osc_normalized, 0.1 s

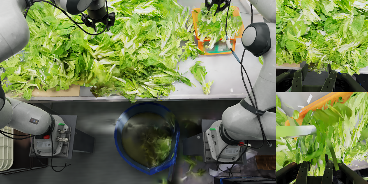R 654 -404 196, -36 13 -92, -34 -94 0, 35. L 407 173 375, 0 0 -100, 9 -100 0, 54. Camera -152 -13 1193, 31 1 -95, 3 -100 0

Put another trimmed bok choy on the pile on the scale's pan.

[-0.023, -0.001, 0.069, -0.001, -0.008, 0.021, 0.22, 0.000, 0.000, 0.000, 0.000, 0.000, 0.000, -0.19]
